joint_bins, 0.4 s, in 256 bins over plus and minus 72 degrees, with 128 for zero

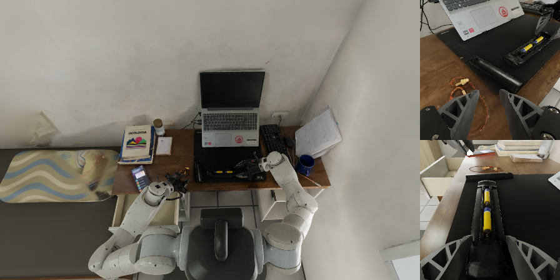R joints -43 -54 32 -47 30 -13 71, 476 -130 17, 3 85 -53, 100 -4 -1, 47. L joints 97 -37 -75 -115 -35 31 -15, 421 161 68, 60 -53 -60, -67 -74 -3, 29. Camera -123 35 1239, 56 -1 -83, -2 -100 0

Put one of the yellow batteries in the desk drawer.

128 128 128 128 128 128 128 78 73 118 168 152 153 136 84 87
